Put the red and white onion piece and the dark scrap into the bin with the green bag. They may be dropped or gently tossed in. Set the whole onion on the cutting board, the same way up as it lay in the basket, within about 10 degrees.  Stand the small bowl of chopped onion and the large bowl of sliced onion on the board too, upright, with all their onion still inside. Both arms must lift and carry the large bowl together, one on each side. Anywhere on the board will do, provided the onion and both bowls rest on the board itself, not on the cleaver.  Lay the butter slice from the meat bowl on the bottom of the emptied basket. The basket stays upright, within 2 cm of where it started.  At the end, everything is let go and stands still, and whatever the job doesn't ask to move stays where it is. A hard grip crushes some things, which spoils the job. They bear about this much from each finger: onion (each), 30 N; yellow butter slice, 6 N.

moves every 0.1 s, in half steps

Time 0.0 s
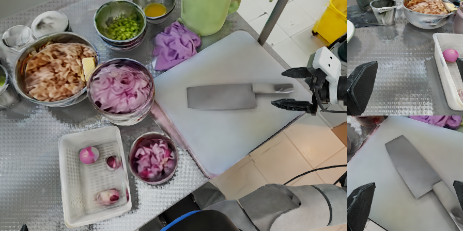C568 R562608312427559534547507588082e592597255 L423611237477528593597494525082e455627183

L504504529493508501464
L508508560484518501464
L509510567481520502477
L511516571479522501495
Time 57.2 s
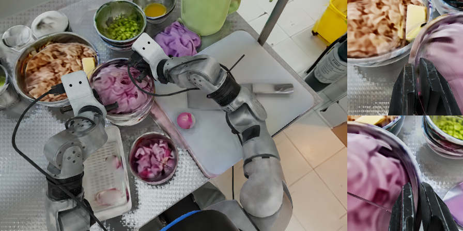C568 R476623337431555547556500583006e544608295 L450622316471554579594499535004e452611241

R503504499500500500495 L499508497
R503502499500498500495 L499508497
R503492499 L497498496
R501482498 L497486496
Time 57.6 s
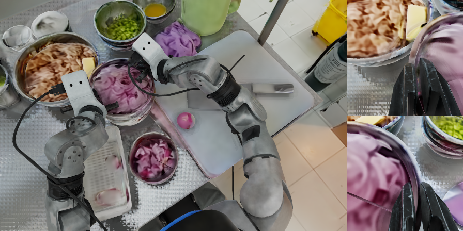C568 R476623337432556547556499583006e544608295 L450622316471555578594500535004e453611241

R501472498 L499476497
R503462499 L498466499
R501464503 L497466501
R499470502 L496472503
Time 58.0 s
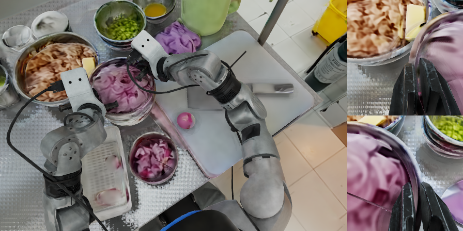C568 R477621337433558546556499583006e543606295 L450621315471557577594501534004e453608242

R499478502 L495478502
R498478504 L495480502
R498476504 L495478502
R498478504 L495478502
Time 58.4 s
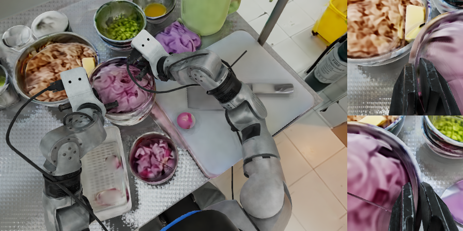C568 R477620337432558546556499583006e543606295 L450620315472557577594500534004e453608242

R498480504 L495482502
R497486501 L496488500
R497492501 L496494500
R500496500 L496496500
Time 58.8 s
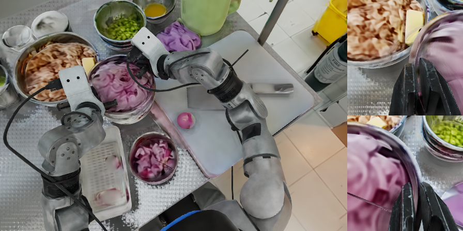C568 R477619337432556546556500583006e543605295 L450618316472556578594500534004e453608242

R500496500
hold
hold
hold
R510474503500502500494 L507476504500502500497
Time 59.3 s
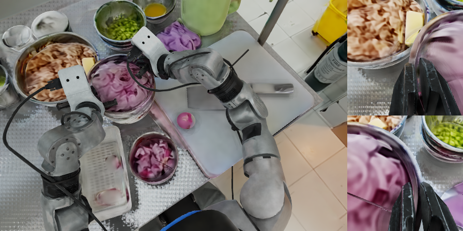C568 R477618337431556547556499583006e544604295 L450617316472555578594500534004e453607243

R522448505500504500494 L518448509
R549458514498508499494 L543458522498508499497
R570488517497512496494 L559488530496510498497
R563508516496510496494 L555510525496510498497
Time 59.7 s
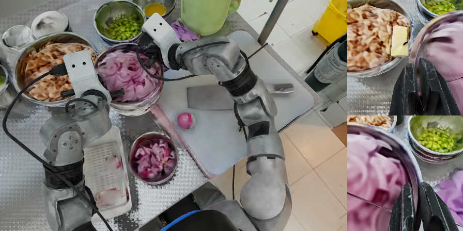C568 R483611339433555550559500581006e547601296 L456610319474555580595500531004e456601246

R565508517497512496494 L555510528497510501497
R571506520498512499494 L562506533499512502497
R566506520498512499494 L556506531496512503497
R566506520498512499494 L556506531496512503497
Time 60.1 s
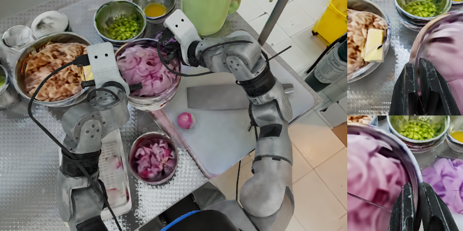C568 R496611343437556554565500576006e555601294 L467610325481555581597499524004e462599251

R571508520498512499494 L560506532498510504497
R566506520499512497494 L556508531499510502497e543492522
R545522514501508498494 L537522521499506502497
R524536510 L520534514499504502497
